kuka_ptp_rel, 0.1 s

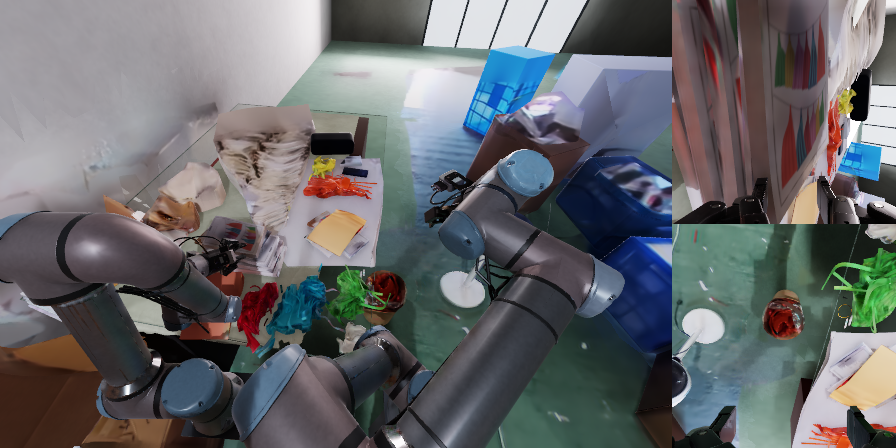R joints 44 -127 112 -95 -70 -42, 374 -339 421, 48 1 -88, -1 100 0, 88. L joints 93 -73 152 -226 -116 100, 453 318 151, 77 -40 -50, 49 -12 86, 42. Camera -129 -55 923, 69 3 -72, 5 -100 1

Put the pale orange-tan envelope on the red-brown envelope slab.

L: PTP_REL {A1 0.09, A2 -1.72, A3 -0.08, A4 1.81, A5 -0.08, A6 0.06}
L: GRIP(50.1)
